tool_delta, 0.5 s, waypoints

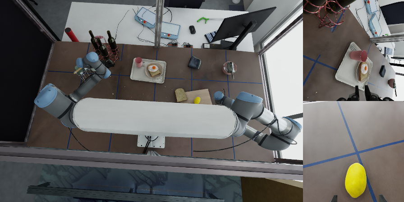R 701 1506 350, 43 88 -20, -35 -5 -94, 80. L -342 1301 731, 67 67 33, 60 -74 30, 17. Camera 1584, 1 96 28, 100 -1 0

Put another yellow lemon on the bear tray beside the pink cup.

R514495518499507513501 L500500500500500500501
